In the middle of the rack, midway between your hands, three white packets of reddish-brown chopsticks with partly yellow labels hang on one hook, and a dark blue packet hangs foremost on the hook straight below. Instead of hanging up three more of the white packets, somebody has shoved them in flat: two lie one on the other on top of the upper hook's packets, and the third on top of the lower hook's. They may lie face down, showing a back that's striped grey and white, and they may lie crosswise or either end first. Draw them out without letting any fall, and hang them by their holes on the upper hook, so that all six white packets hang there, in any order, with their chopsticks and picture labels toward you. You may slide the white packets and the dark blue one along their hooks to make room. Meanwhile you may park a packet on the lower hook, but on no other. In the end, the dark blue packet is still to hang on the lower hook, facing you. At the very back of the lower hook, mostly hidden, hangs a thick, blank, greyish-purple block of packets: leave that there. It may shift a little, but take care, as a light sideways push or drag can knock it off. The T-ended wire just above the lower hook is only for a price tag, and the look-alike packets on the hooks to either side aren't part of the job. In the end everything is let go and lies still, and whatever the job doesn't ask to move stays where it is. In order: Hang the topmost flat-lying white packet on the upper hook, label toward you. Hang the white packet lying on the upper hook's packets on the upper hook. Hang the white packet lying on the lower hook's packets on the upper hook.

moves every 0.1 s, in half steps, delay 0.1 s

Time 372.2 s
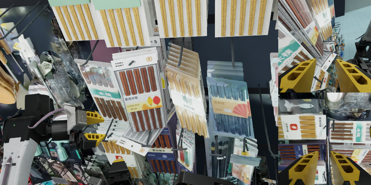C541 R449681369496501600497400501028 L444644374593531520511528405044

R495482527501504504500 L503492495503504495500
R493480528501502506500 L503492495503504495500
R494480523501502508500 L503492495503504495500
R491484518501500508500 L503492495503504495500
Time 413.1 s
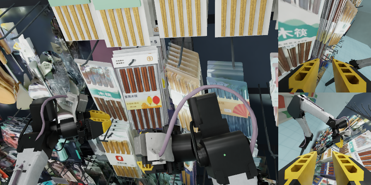C541 R471627337409535523501447585035 L447648385595516527530471409029

L503498495
L503498495
L503498495
L503500495
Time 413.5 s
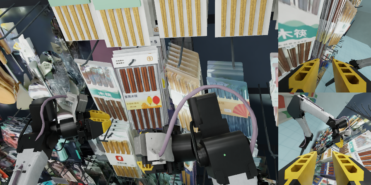C541 R471627337409535523501447585035 L447647385595516527530471409029

done
